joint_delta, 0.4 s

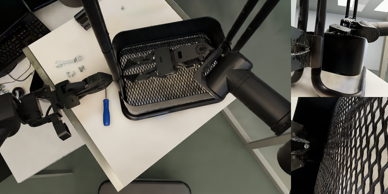R joints -78 -32 87 -72 131 9 -54, 514 68 106, -10 90 -42, -94 -22 -24, 13. L joints -30 58 -40 -88 -30 -45 6, 499 115 104, 44 -90 -3, -13 -3 -99, 5. Camera 226 -4 806, 29 1 -96, 2 -100 0

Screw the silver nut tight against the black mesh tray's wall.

R498505500498498494500487 L500500500500500501500499
